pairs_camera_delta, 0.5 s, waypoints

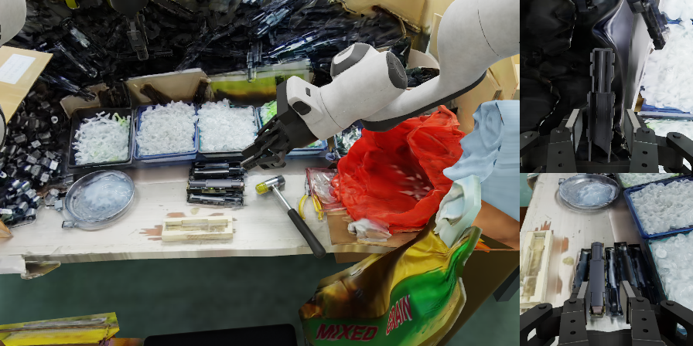R -19 -33 891, -76 42 49, 2 -74 67, 28. L -266 -287 983, 0 57 82, 16 81 -57, 38. Camera 727, -2 -69 -72

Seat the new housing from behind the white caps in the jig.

R: position x=+77 y=-12 z=-27 rotation rx=-1.1 ry=+0.8 rz=-0.7 | L: position x=+1 y=-5 z=-1 rotation rx=+1.0 ry=+0.8 rz=+1.4
